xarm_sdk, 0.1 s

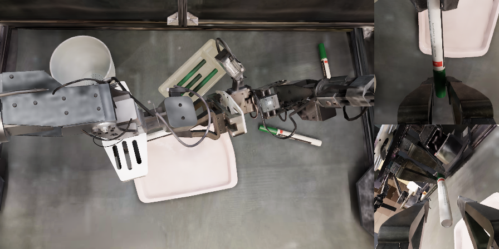R 136 6 128, -32 95 3, 54 21 -82, 32. L 106 93 133, 0 -1 -100, -96 -28 0, 13. Camera -3 -5 703, 25 -1 -97, 1 -100 1
right.set_servo_cartesian([136.0, 5.7, 127.8, -88.0, -35.1, 17.4])
right.set_gripper_position(417)
left.set_servo_cartesian([106.0, 93.4, 133.0, 179.8, -0.6, -73.6])
left.set_gripper_position(166)

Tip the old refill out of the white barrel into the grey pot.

right.set_servo_cartesian([135.8, 5.6, 127.6, -88.1, -35.1, 17.6])
right.set_gripper_position(0)
left.set_servo_cartesian([106.3, 93.5, 132.9, 179.8, -0.7, -73.5])
left.set_gripper_position(0)
